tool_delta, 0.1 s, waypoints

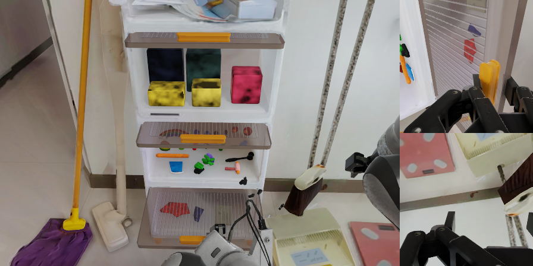R 426 540 595, 14 87 48, -96 0 27, 89. L 30 727 546, -21 58 79, -3 80 -60, 34. Camera 947, 0 56 83, 100 0 0

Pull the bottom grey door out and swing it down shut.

R501500500500499500501 L504525522499500498516
